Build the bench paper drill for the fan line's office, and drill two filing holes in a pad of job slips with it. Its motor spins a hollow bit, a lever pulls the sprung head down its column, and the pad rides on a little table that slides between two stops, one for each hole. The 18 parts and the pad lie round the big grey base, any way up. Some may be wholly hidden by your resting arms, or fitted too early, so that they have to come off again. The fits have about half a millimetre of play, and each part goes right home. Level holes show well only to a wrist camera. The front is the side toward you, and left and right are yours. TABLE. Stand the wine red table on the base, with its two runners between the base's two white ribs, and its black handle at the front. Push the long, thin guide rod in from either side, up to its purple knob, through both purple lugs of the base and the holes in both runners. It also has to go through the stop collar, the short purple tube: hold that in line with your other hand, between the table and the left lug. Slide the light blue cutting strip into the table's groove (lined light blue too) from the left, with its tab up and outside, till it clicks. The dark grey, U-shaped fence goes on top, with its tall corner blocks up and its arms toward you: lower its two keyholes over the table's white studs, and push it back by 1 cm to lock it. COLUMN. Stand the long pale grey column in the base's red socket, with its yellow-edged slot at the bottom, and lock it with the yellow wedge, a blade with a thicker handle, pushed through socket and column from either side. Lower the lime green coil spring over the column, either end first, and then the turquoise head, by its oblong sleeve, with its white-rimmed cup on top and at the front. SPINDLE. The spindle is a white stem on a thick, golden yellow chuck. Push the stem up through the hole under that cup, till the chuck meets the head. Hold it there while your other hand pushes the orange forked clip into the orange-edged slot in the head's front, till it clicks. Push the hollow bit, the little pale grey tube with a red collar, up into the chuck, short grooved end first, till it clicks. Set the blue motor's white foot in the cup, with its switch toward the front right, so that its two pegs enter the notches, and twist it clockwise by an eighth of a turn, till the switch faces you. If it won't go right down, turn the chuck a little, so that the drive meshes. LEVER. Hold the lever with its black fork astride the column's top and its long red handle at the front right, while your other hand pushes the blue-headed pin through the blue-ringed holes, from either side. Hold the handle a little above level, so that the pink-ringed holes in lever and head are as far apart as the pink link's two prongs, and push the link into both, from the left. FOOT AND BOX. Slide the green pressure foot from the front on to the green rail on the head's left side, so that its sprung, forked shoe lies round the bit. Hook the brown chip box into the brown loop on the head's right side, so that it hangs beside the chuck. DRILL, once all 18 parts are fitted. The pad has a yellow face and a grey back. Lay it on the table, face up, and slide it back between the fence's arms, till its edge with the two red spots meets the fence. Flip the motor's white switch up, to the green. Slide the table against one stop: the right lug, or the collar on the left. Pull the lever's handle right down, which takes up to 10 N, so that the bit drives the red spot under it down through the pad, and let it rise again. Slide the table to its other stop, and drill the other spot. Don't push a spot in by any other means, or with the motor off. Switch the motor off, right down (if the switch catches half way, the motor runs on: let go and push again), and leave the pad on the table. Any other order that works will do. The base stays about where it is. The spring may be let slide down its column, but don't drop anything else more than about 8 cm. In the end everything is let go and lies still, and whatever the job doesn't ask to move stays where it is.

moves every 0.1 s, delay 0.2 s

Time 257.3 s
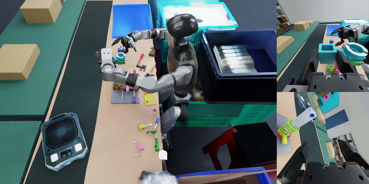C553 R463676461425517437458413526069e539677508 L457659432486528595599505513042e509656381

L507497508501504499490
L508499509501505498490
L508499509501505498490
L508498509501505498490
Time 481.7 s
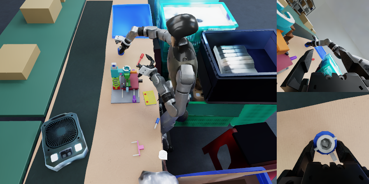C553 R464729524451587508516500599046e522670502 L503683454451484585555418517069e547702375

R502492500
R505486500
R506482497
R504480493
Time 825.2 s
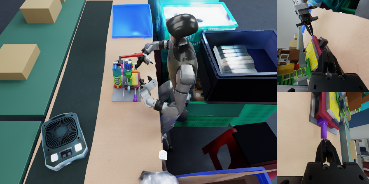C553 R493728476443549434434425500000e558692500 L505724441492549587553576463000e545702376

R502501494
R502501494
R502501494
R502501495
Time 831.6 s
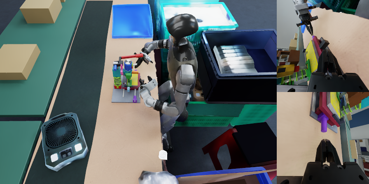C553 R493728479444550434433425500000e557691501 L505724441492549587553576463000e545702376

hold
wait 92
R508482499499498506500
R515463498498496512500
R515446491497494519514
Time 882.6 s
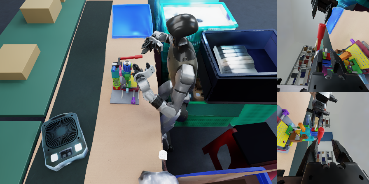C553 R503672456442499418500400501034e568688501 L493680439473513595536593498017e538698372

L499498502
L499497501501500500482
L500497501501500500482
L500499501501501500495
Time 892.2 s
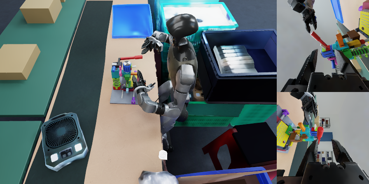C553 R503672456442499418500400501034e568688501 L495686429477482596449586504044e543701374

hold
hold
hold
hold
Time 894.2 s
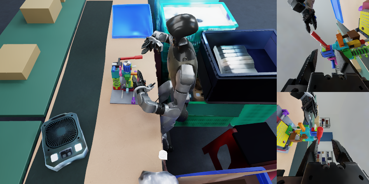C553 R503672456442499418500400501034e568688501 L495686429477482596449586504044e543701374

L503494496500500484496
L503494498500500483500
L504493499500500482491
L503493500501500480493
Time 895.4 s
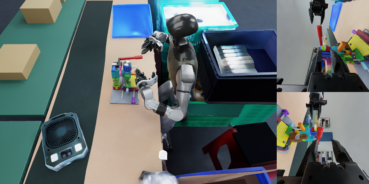C553 R503672456442499418500400501034e568688501 L496681429471505596514599499020e544692363

hold
hold
hold
hold
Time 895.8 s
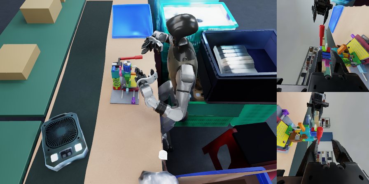C553 R503672456442499418500400501034e568688501 L496680429471506596521598500019e544691362

hold
hold
hold
hold
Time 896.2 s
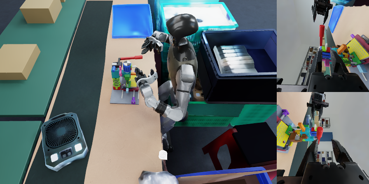C553 R503672456442499418500400501034e568688501 L496680429471506596522598500019e544691362

hold
hold
hold
hold
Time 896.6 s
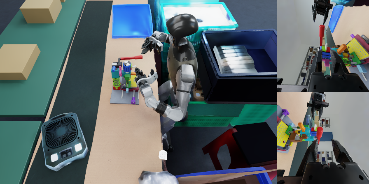C553 R503672456442499418500400501034e568688501 L496680429471506595522598500019e544691362

hold
hold
hold
hold
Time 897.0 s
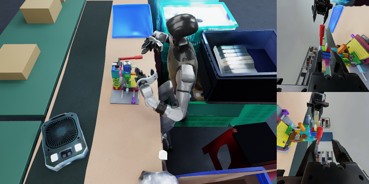C553 R503672456442499418500400501034e568688501 L496680429471506595522598500019e544691362

hold
hold
L499501504
L498501508
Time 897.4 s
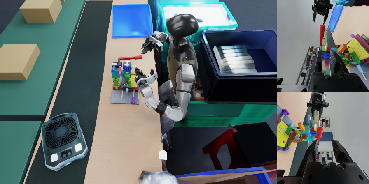C553 R503672456442499418500400501034e568688501 L496680429471506595522598500019e544691362

L497502511
L498502510499501500500
L498502509
L498502509
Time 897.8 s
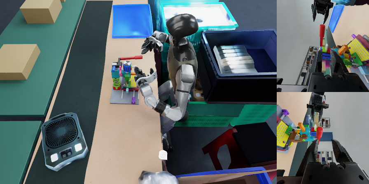C553 R503672456442499418500400501034e568688501 L495680432471506595522598500019e542692363

L499502508
L499501507
L499501506500501501500
L499500507
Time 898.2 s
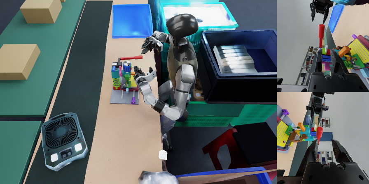C553 R503672456442499418500400501034e568688501 L495681434471507595522598499019e541693365

L499501507
L498501507
L497501506
L498501506500501500500
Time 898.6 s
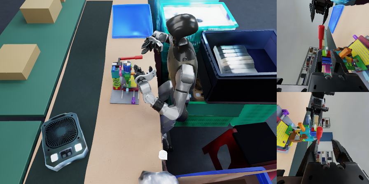C553 R503672456442499418500400501034e568688501 L494680436472507596521598499019e540693366

L498502506
L498502507
L498502507
L498502506
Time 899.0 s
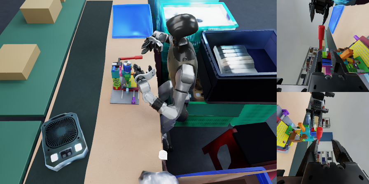C553 R503672456442499418500400501034e568688501 L494681438472507596521598499019e539694367

L498501504
L499501502
L499501502499501500481
L500501502499501500481
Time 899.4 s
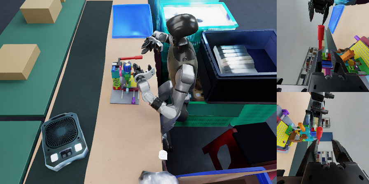C553 R503672456442499418500400501034e568688501 L493681439472507596521598499019e538694368

L500500502500501500494
L500500501500500500495
L500500501500500500495
L500500500500500500495
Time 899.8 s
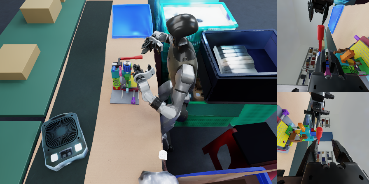C553 R503672456442499418500400501034e568688501 L493681439473507596521598499006e537694368

hold
hold
hold
hold
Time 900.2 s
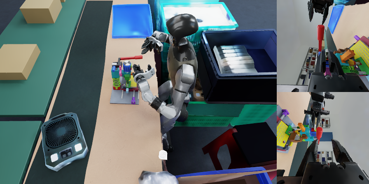C553 R503672456442499418500400501034e568688501 L493681439473507596521598499006e537694368

hold
hold
hold
L500501500501500508495
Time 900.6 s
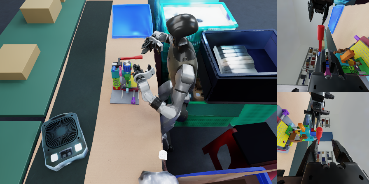C553 R503672456442499418500400501034e568688501 L493681439473507596521598499006e537694368

L500503500501500515495
L499503500502500521495
L499504499501499522495
L499505499501499523494
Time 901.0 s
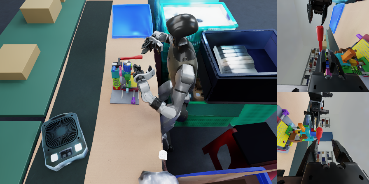C553 R503672456442499418500400501034e568688501 L493681439473501596507600501006e538695369

L499507499500499522494
L498508499499499522493
L498509499499499522493
L497510499498499521492
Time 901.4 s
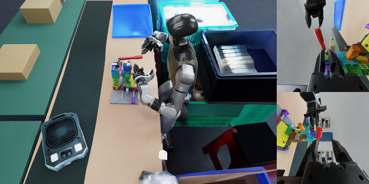C553 R503672456442499418500400501034e568688501 L494681439474490596480598505008e539698372

L496511499498498521492
L495512499498498521492
L494513499498497521491
L494512499497497513491
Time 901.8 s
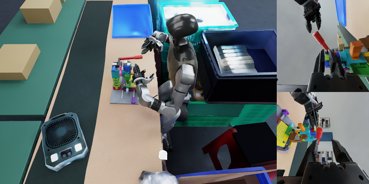C553 R503672456442499418500400501034e568688501 L494681439478480596457590509009e539699374

L494512499495496505491
L493512499495496499491
L493512499495496498491
L493512499495496498491
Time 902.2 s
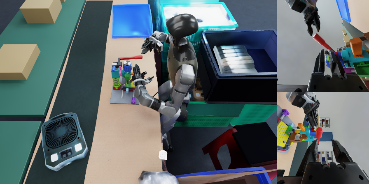C553 R503672456442499418500400501034e568688501 L494681439482475595443582511010e539700375

L494511499495496498491
L494512499495497498491
L494512499495497498491
L494512499495497498491
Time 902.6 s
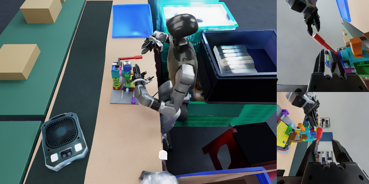C553 R503672456442499418500400501034e568688501 L494681439482475595443581511010e539700375

L494511499495497498491
L494511499495497498491
L494511499495497498491
L494511499495497498491
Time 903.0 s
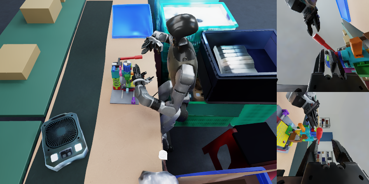C553 R503672456442499418500400501034e568688501 L494681439482475595443581511009e539700375

L494511499495497498491
L494511499495497498491
L494511499495497498491
L495511499495497498491
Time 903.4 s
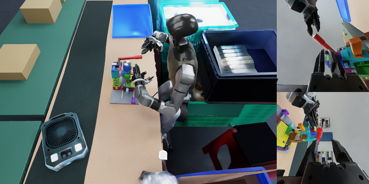C553 R503672456442499418500400501034e568688501 L494681439482475595443581511009e539700375

L495511499495497498514
L495511499495497498510
L495511499496497498507
L497507499498498499500
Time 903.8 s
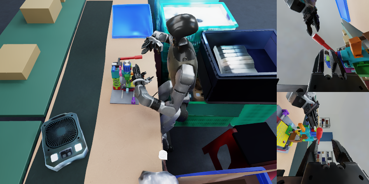C553 R503672456442499418500400501034e568688501 L494682439482476595443582509016e539700375

L497506499498498499500
L497506500498498499500
L498507495497498499500
L500507491497498499500
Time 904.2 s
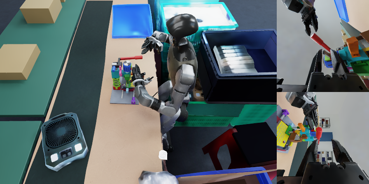C553 R503672456442499418500400501034e568688501 L494683439481477595443582509021e539700375

L500508489497498499500
L500508489498498498500
L501509489498499498500
L500508490497499498500
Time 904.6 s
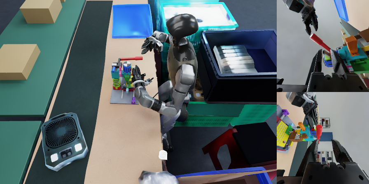C553 R503672456442499418500400501034e568688501 L494683437480477595443582508021e540699373

L500507491497499499524
L503499493501501500525
L506494494504502501514
L505495494503502501500
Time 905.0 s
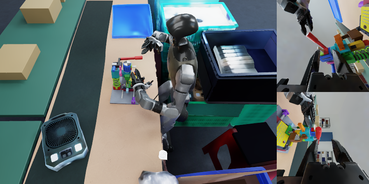C553 R503672456442499418500400501034e568688501 L493688434477483596445584501043e541699372

L505494494503502501500
L505494495503502502500
L505494495503502501500
L504495495503502501500
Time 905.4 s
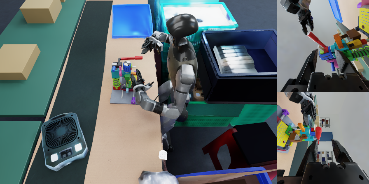C553 R503672456442499418500400501034e568688501 L493688432477483596445584502044e542698370

L504494494503502501500
L505495494503502501500
L505495494502502501500
L505495495502502501500
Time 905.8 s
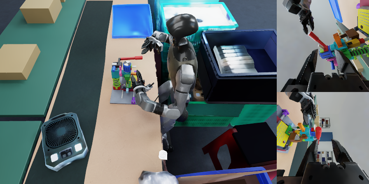C553 R503672456442499418500400501034e568688501 L494688430477483596445584502044e543698369

L505494496503502501500
L504494498503501501500
L504494499503501502500
L503493499503501502500
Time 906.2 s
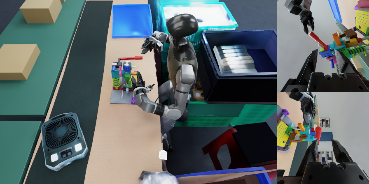C553 R503672456442499418500400501034e568688501 L494689428477483596446584502044e544697369

L503492500503502502500
L504492500503502502500
L503493500502502501500
L503495500
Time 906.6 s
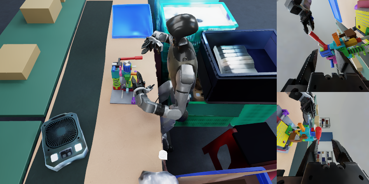C553 R503672456442499418500400501034e568688501 L494688428477482596445583502044e544697369

L502497500
L501498501
hold
hold
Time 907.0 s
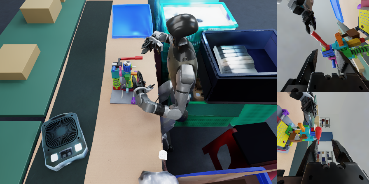C553 R503672456442499418500400501034e568688501 L495687428478481596445583504044e544697368

hold
hold
hold
hold
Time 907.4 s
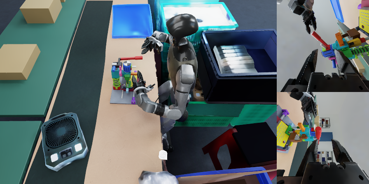C553 R503672456442499418500400501034e568688501 L495687428478481596445583504044e544697368

hold
hold
hold
hold
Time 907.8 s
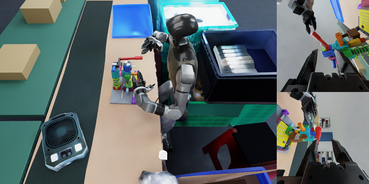C553 R503672456442499418500400501034e568688501 L495687428478481596445583504044e544697368

hold
hold
hold
hold
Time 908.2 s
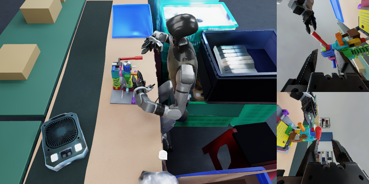C553 R503672456442499418500400501034e568688501 L495687428478481596445583504044e544697368

hold
hold
hold
hold
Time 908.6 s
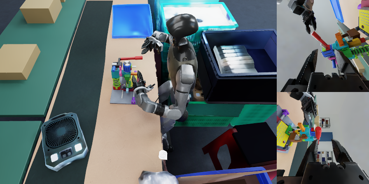C553 R503672456442499418500400501034e568688501 L495687428478481596445583504044e544697368

hold
hold
hold
hold
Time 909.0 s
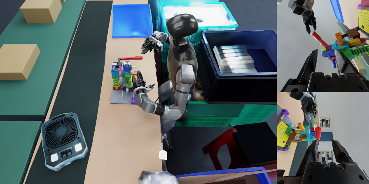C553 R503672456442499418500400501034e568688501 L495687428478481596445583504044e544697368

hold
hold
hold
hold
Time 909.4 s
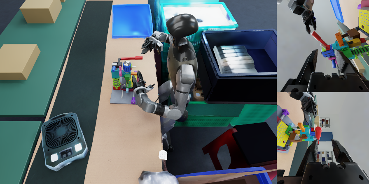C553 R503672456442499418500400501034e568688501 L495687428478481596445583504044e544697368

hold
hold
hold
hold
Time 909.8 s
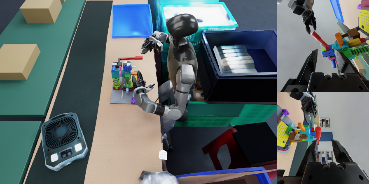C553 R503672456442499418500400501034e568688501 L495687428478481596445583504044e544697368

L501498498500500493500
L502496496500500486500
L503494495500499482494
L503494496499499480494
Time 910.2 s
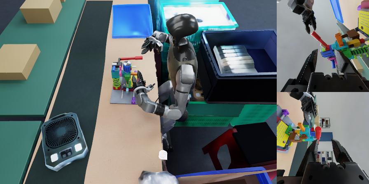C553 R503672456442499418500400501034e568688501 L495687428477483596451587504044e544696368

L503493498499500480490
L503492499500500479493
L503492501500500479490
L501491501501499478492
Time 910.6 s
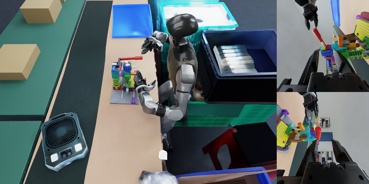C553 R503672456442499418500400501034e568688501 L496685427473490596470595501035e544694365

L501493502500499478489
L501493502500499478493
L500493504500499478500
L499493505500499478500
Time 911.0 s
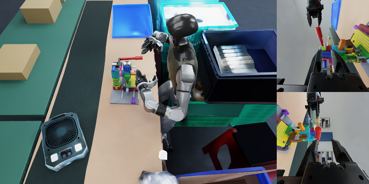C553 R503672456442499418500400501034e568688501 L497682428471500596497600500020e544690361

L499496504500499486500
L499499501500499493500
L498501499
L498501498
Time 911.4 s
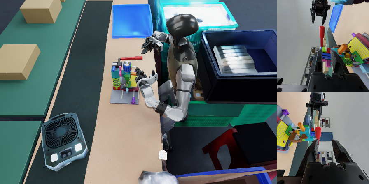C553 R503672456442499418500400501034e568688501 L497680430471505596516599500020e544688360

L498500498
L498500498
L498500498
hold
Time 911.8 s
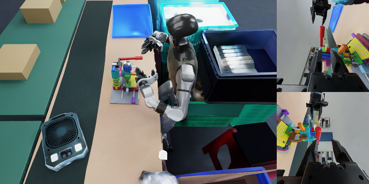C553 R503672456442499418500400501034e568688501 L497680430471505596516599500020e544688360

hold
hold
hold
hold
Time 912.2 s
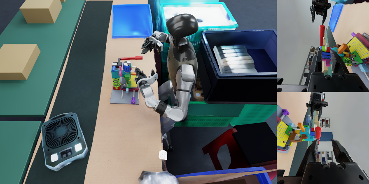C553 R503672456442499418500400501034e568688501 L496680429470505595516599500020e544687359

hold
hold
hold
hold
